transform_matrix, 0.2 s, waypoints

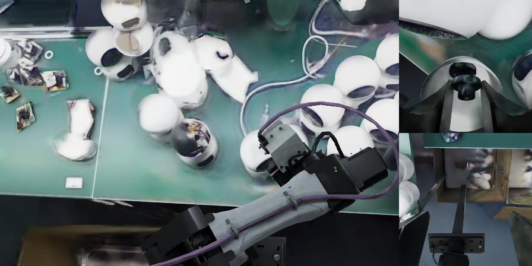R 279 -391 311, 49 -1 -87, -2 -100 0, 87. L 144 208 67, 38 32 -87, 66 -75 1, 30. Camera -2 215 1060, 23 19 -95, 4 -98 -18
right matrix: 0.874 -0.020 0.485 0.279 -0.019 -1.000 -0.006 -0.391 0.485 -0.004 -0.874 0.311; gripper: 0.087
left matrix: 0.650 0.661 0.375 0.144 0.579 -0.750 0.320 0.208 0.493 0.010 -0.870 0.067; gripper: 0.030

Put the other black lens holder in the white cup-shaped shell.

left matrix: 0.656 0.661 0.364 0.142 0.568 -0.750 0.338 0.211 0.496 -0.016 -0.868 0.064; gripper: 0.000
